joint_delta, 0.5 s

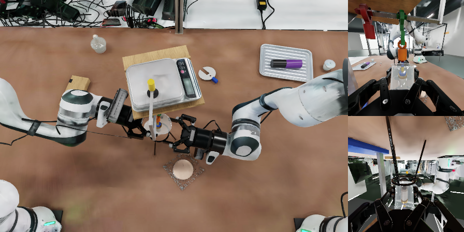R joints 4 42 40 -131 135 111 -10, 341 50 161, 19 98 9, -98 19 -3, 87. L joints 47 68 -78 -139 -54 157 143, 342 72 198, -24 -97 -11, -97 24 0, 68. Camera 3 0 1023, 42 2 -91, 3 -100 -1

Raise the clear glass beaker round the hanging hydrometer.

R512506498514506507499499 L500500500500500500500459
